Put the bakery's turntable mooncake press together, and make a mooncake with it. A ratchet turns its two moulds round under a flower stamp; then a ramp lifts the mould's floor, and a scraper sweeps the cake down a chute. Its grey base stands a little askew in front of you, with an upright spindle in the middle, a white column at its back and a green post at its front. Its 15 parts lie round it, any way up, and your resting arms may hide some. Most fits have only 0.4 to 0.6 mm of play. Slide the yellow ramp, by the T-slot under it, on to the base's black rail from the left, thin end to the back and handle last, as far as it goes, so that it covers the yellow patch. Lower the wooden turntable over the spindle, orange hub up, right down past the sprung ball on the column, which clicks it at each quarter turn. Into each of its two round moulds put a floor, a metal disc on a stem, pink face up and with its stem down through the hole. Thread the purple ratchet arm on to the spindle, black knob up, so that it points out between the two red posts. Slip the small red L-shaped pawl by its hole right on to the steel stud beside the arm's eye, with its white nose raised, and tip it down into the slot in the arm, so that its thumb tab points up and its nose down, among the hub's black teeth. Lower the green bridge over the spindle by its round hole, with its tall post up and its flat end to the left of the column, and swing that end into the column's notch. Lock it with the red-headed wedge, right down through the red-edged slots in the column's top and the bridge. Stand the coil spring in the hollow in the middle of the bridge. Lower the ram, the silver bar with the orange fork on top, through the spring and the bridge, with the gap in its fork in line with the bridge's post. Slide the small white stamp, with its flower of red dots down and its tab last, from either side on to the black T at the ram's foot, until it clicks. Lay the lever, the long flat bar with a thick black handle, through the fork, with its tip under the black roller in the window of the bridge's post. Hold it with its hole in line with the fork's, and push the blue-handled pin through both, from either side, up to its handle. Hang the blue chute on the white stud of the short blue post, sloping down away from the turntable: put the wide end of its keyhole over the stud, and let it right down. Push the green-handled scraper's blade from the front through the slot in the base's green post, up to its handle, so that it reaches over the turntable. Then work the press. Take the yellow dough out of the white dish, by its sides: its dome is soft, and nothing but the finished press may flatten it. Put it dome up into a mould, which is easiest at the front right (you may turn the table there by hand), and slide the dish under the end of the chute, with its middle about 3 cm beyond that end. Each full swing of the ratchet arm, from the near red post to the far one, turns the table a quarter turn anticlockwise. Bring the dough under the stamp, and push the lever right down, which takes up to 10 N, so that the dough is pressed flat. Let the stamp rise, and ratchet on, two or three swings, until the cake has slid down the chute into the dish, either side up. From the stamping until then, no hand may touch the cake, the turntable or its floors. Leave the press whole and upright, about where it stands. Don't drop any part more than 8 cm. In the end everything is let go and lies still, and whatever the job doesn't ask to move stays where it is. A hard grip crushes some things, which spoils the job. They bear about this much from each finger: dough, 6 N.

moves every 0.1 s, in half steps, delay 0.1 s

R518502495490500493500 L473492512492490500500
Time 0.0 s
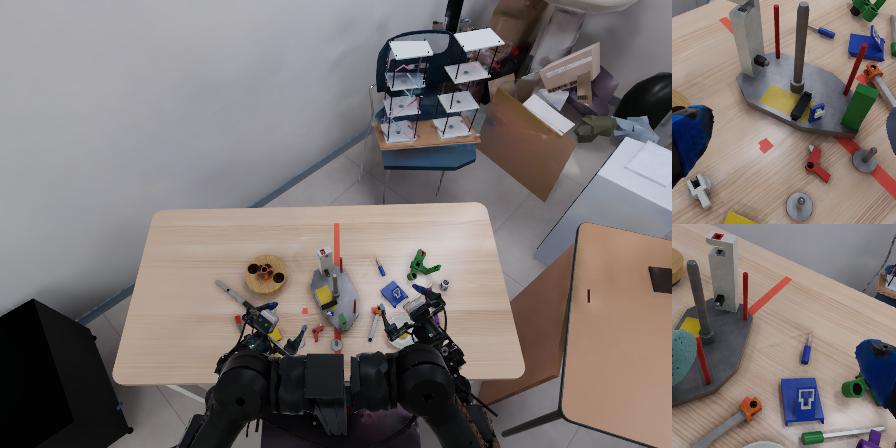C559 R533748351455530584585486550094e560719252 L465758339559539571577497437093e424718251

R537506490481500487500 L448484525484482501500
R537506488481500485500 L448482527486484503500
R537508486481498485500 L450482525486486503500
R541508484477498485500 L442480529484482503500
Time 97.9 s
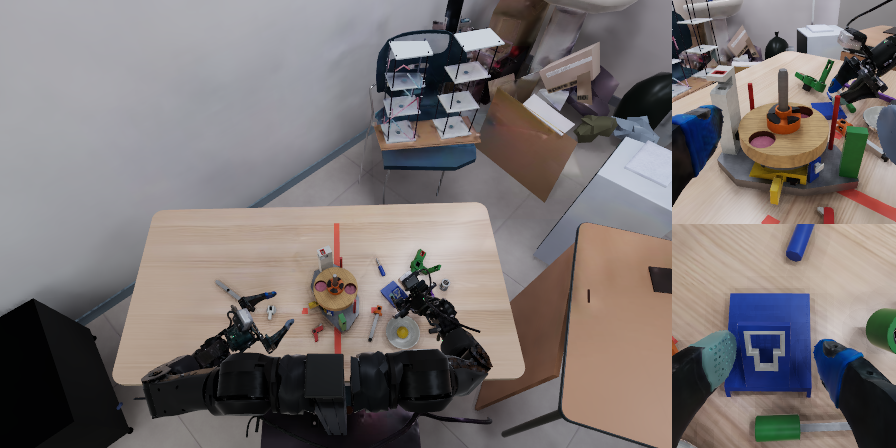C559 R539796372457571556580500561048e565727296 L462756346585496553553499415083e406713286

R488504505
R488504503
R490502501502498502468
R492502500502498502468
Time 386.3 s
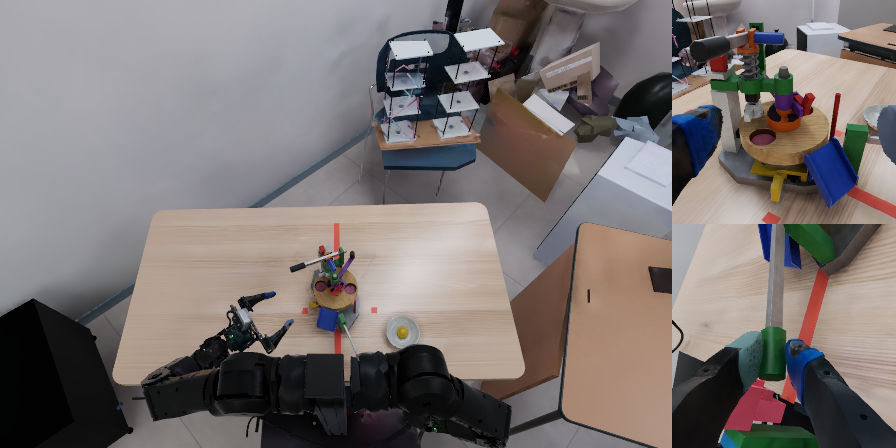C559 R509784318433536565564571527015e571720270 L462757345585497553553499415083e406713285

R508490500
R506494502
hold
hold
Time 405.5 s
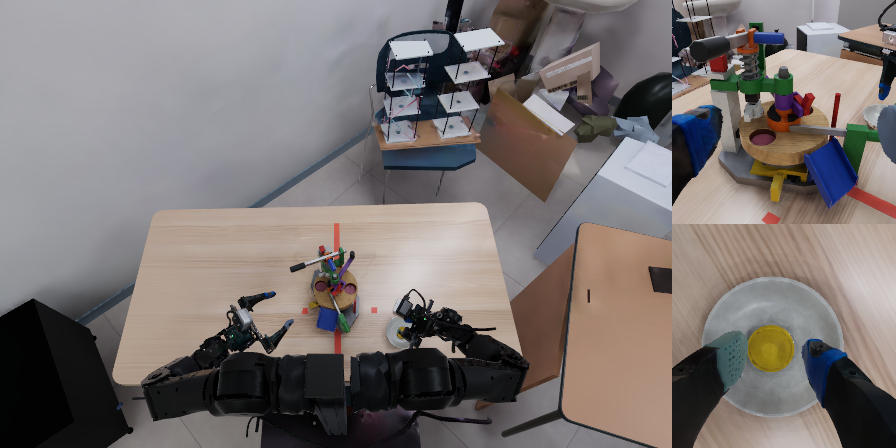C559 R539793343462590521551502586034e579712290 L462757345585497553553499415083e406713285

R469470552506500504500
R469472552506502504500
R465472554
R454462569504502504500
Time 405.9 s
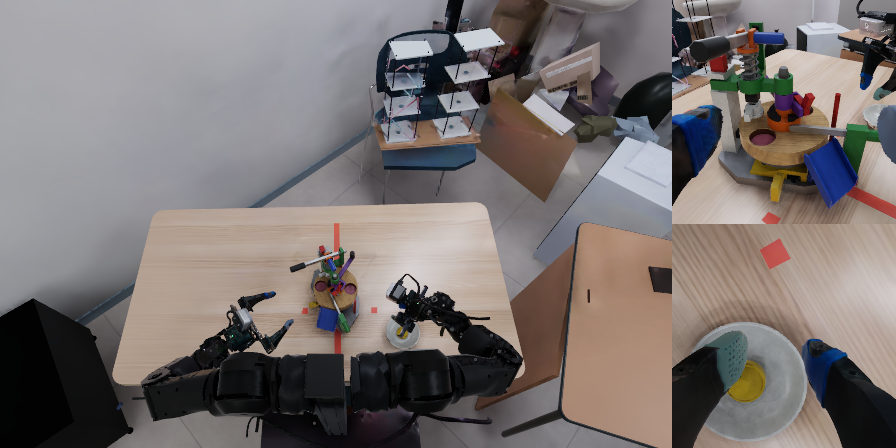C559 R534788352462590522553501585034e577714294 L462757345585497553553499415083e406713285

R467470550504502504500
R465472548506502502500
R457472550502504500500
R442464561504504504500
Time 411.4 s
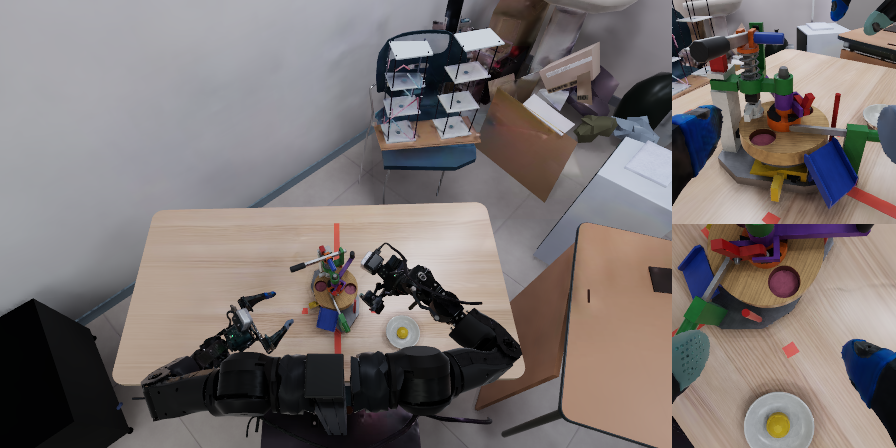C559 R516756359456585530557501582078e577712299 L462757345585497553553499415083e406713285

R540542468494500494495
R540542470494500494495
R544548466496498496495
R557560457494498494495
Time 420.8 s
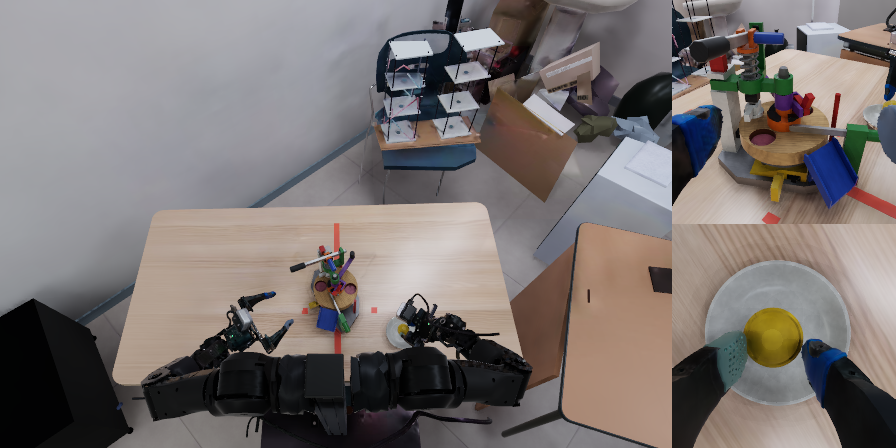C559 R541794340461589524553501585034e580711288 L462757345585497553553499415083e406713285

hold
R487488523500498500500
R475476549500494500500
R462462572504492502500
R471470558506496502500
R469472556506496504500
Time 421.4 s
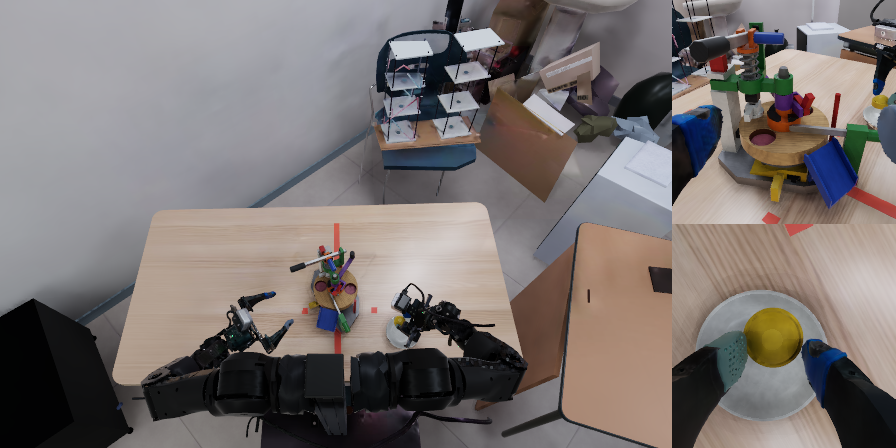C559 R538790346461590521550502586034e578713291 L462757345585497553553499415083e406713285

R465472556502492502500
R458464572504492502500
R469470556506496504500
R463470552506494504500e485500543
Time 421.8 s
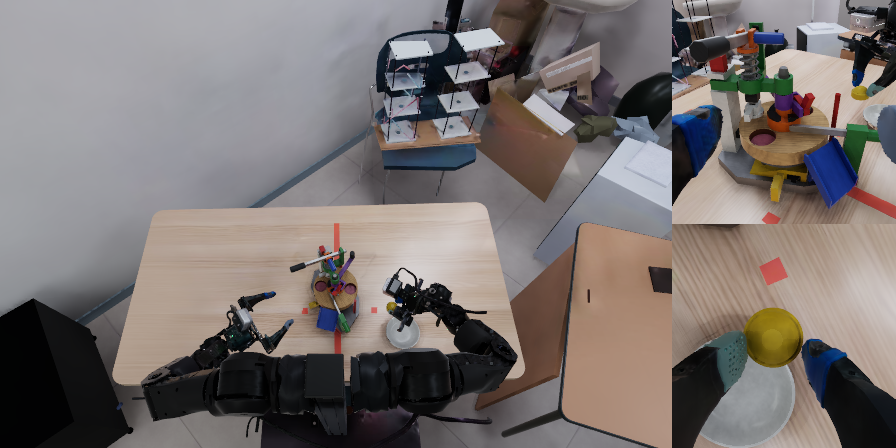C559 R532786356460590519547502588034e575716297 L462757345585497553553499415083e406713285

R459472552502490500500e481498553
R448464565504488500500
R461468554506492502500
R450474537504490504500
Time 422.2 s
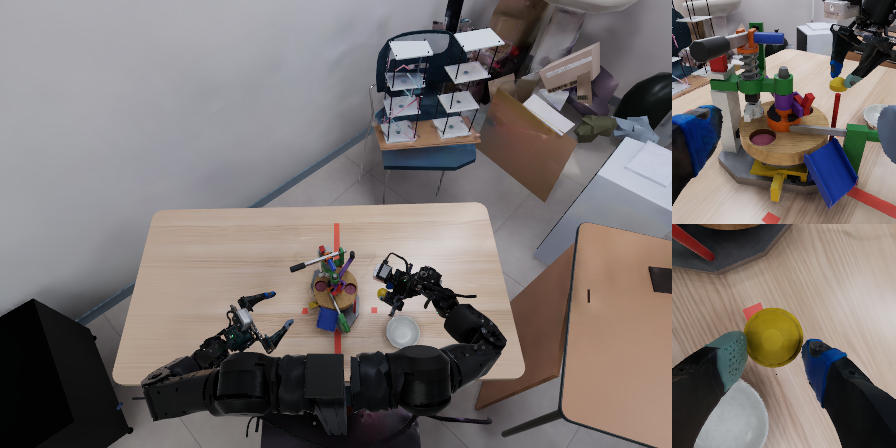C559 R526781364459590518542501591034e571716305 L462757345585497553553499415083e406713285

R440480529500486502500
R424476534502484504500e467496554
R444480527504490502500e479486543
R455490513504490500500
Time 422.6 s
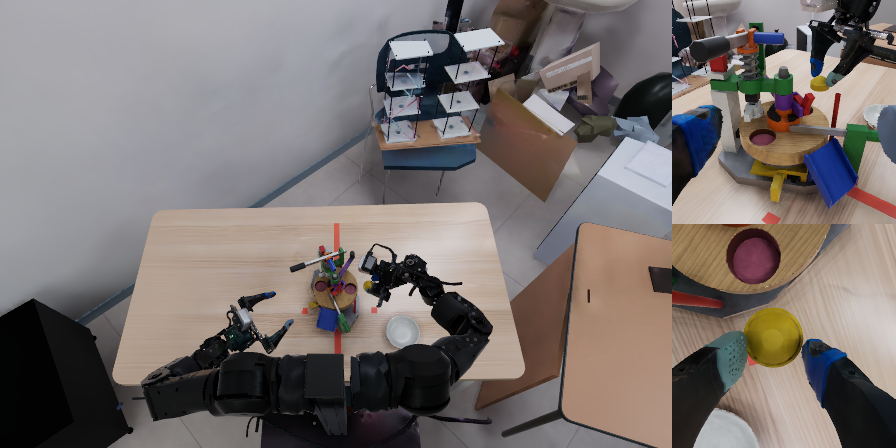C559 R515778368457589513535503594034e566717312 L462757345585497553553499415083e406713285

R456498503504490500500
R452502495502490500500
R458502494500492500500
R468502498502492500500
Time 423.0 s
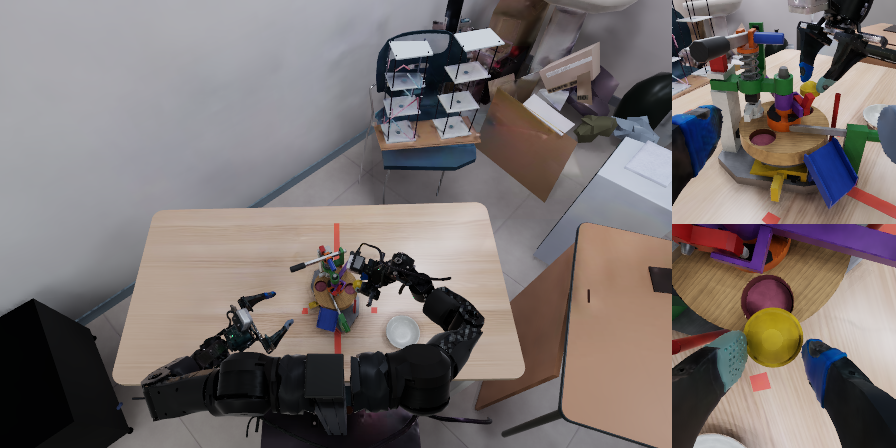C559 R508778368456589512531502595034e563717316 L462757345585497553553499415083e406713285

R476500501502494502500e493494514
R484504503e493492514
R492506508
R492508508
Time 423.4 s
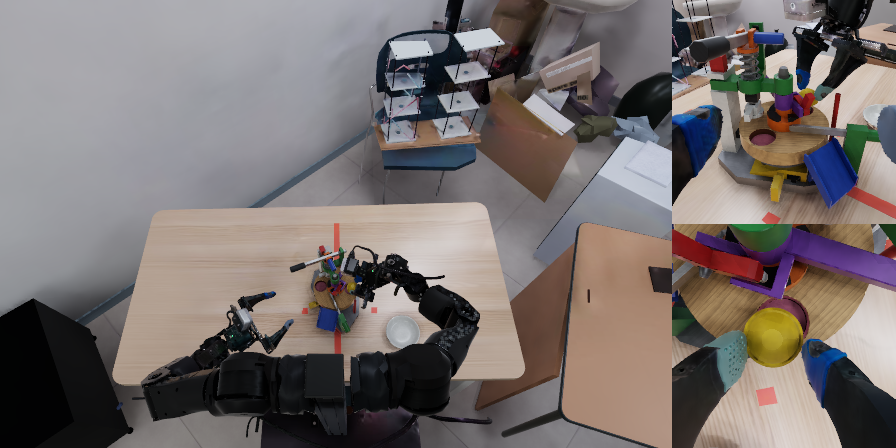C559 R504780367456589511528502596034e562717318 L462757345585497553553499415083e406713285

R488510505
R488512505
R490510503
R494506502
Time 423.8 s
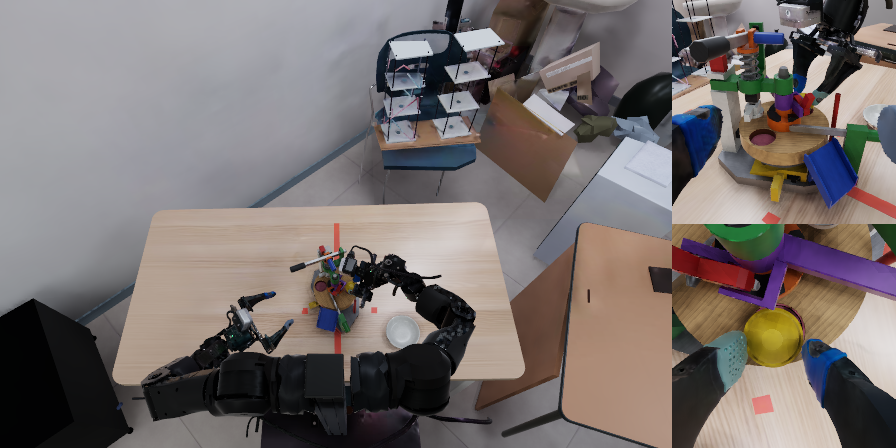C559 R503782369456589511528502596034e560717318 L462757345585497553553499415083e406713285

R496502500
R496500500
R496500500
R496500500
R496500500
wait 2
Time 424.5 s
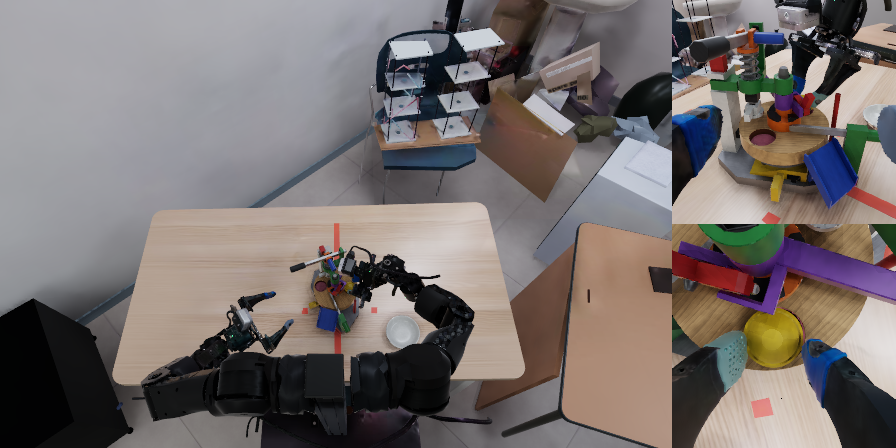C559 R502782369455589511528502596034e559718319 L462757345585497553553499415083e406713285

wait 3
R500506498
R502512498
R502516496500498500500
R500512496
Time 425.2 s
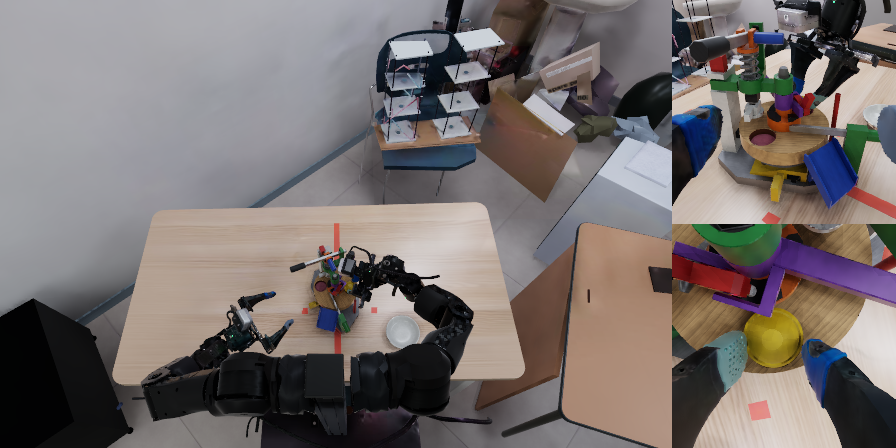C559 R502783369455589512527501596034e559718319 L462757345585497553553499415083e406713285

R500506494
hold
hold
hold
R500502498500500500508
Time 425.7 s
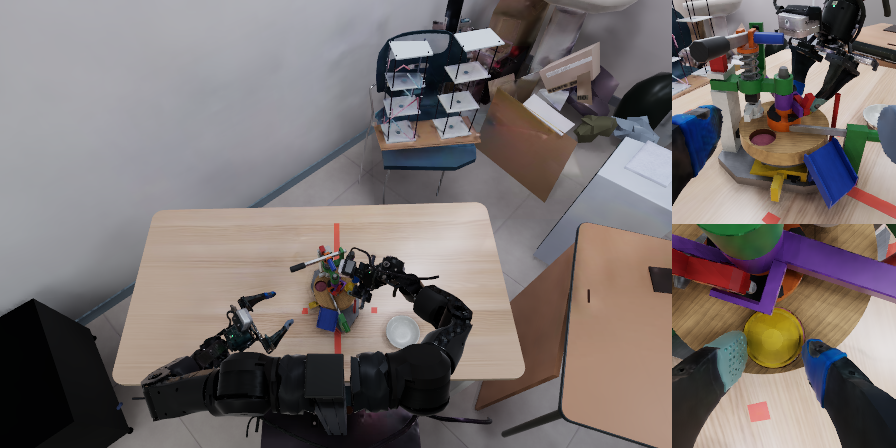C559 R503784369455589512527501596034e559718319 L462757345585497553553499415083e406713285

R500500498500500500508
R502500498500500500505
R502500500
hold
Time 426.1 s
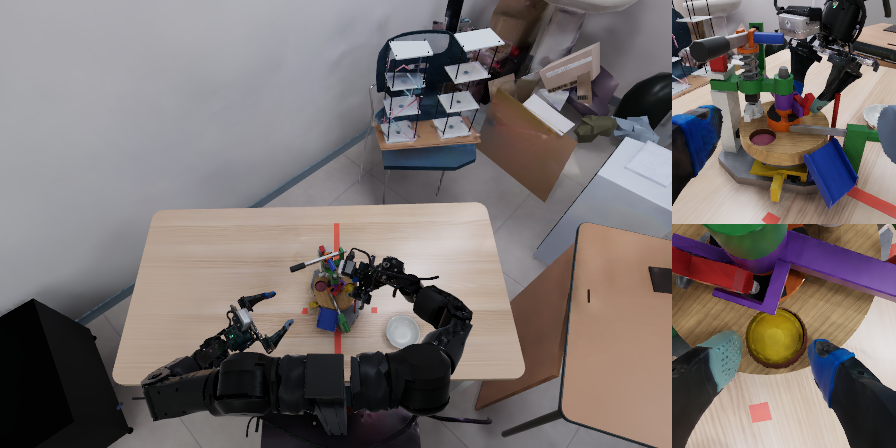C559 R503784368455589512527501596041e559718318 L462757345585497553553499415083e406713285

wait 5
R514474497
R529450492
R543454486498514506500
R549470481497526512500
R550498471493534514500
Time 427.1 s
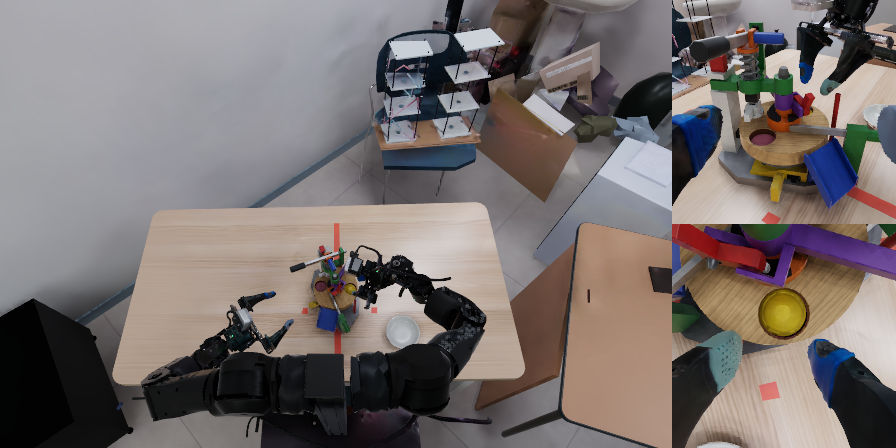C559 R507777366452587513532503595041e566715315 L462757345585497553553499415083e406713285

R544514462491536514500
R540520460491536516500
R536518458489534515500
R540520458489536513495
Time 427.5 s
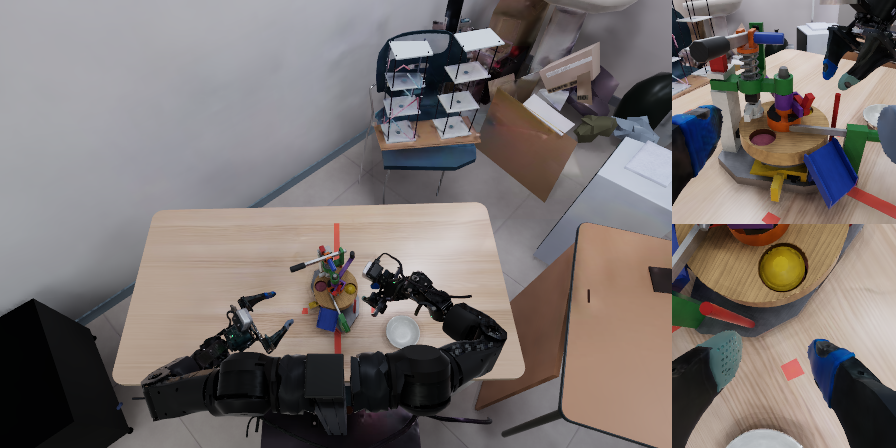C559 R515778361447582522553512584041e573714305 L462757345585497553553499415083e406713285

R538518460491536516495
R538520458489536515495
R538522458489536515500
R536520458489534515500
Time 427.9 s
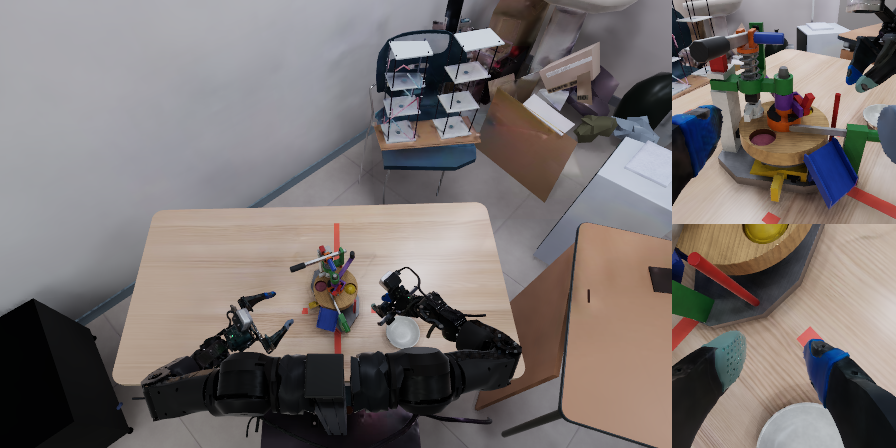C559 R522780355444576533571523567035e578711296 L462757345585497553553499415083e406713285

R538520458489534515500
R538520460489536515500
R538520460489536513500
R536520458489536513495
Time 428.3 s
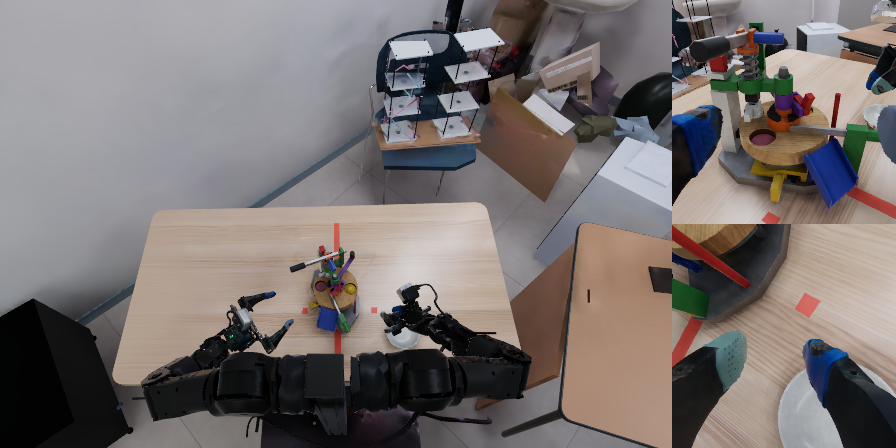C559 R529783349444571543581536546035e581708290 L462757345585497553553499415083e406713285

R536518458491534516495
R536520458491534516489
R536520460489536515491e500500466
R536520458489536515495e498504462
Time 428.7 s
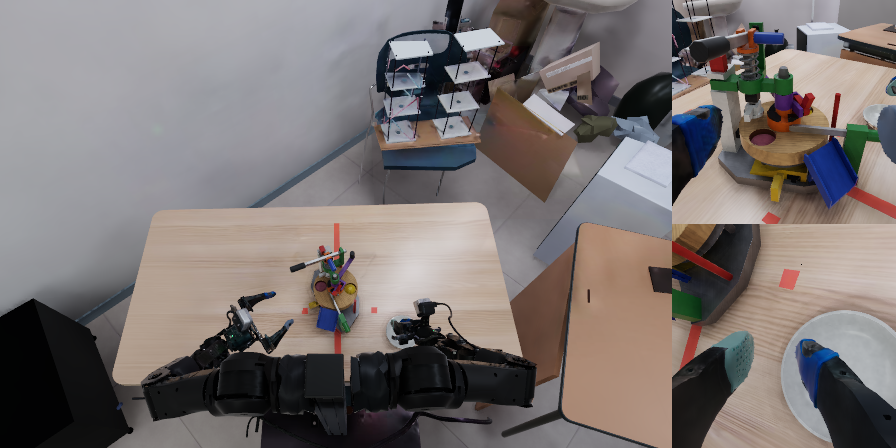C559 R536785343448567553585548523025e582707285 L462757345585497553553499415083e406713285

R535522454489536517500
R529526450487534517500
R530522458489536517500
R532520458489538517500
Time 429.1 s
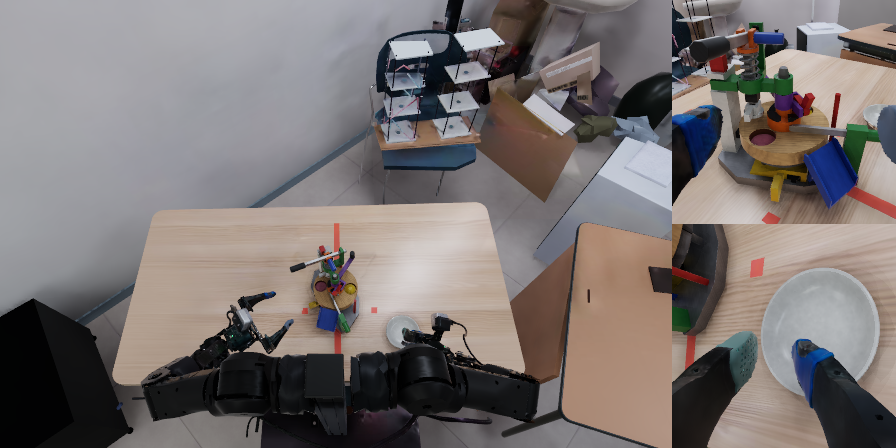C559 R544787338455564562582558500023e581707278 L462757345585497553553499415083e406713285

R531526446485538517500
R519522455489524513500
R514518465491522512500
R515514475493522510500e467516452
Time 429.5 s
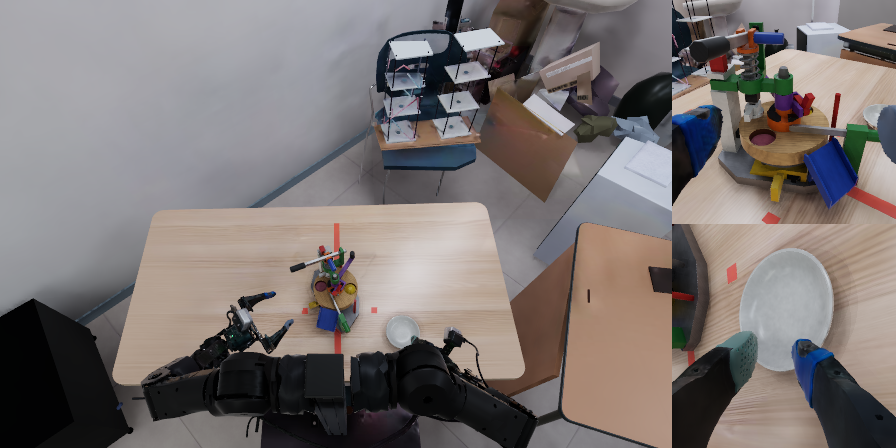C559 R550790331462563567574565481023e576711266 L462757345585497553553499415083e406713285

R517510477495522510500
R511512477495518510500
R507508486496510506500e474512472
R504510496498510506500
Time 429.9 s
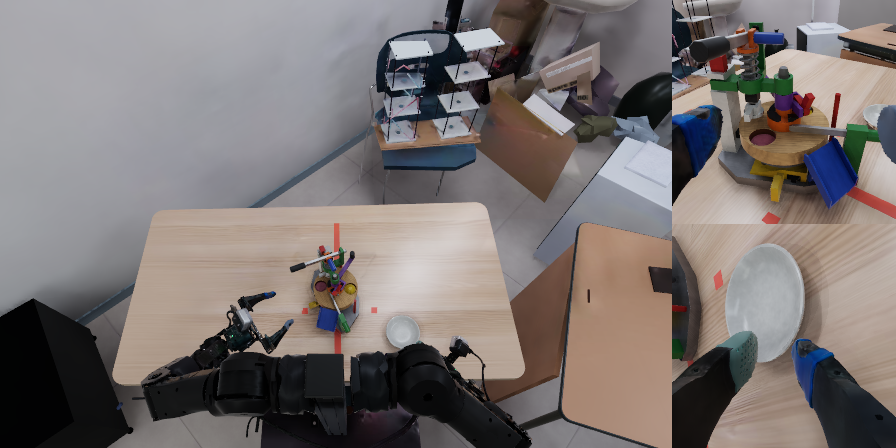C559 R553792328466563570568568472023e572713259 L462757345585497553553499415083e406713285

R504512498498512506500
R504516498498512506500
R504514506500512506500e463528484
R502512506500510506500e459528482
